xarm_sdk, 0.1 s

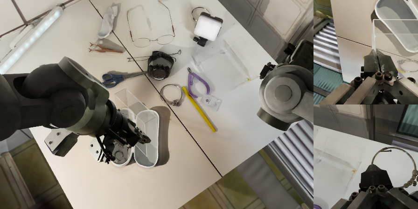R 543 -344 137, 55 -31 -78, -50 -87 -1, 3. L 362 -18 140, 1 -48 -88, 72 62 -32, 2. Camera 159 -20 841, 38 -2 -92, 1 -100 3
right.set_servo_cartesian([543.3, -344.0, 137.4, -179.2, -39.1, -30.3])
right.set_gripper_position(27)
left.set_servo_cartesian([362.5, -17.6, 139.9, -159.8, 20.6, 138.0])
left.set_gripper_position(20)

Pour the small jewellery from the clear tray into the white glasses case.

right.set_servo_cartesian([543.3, -344.0, 137.5, -179.2, -39.1, -30.4])
right.set_gripper_position(0)
left.set_servo_cartesian([374.3, -25.9, 142.5, -162.4, 16.9, 140.2])
left.set_gripper_position(0)
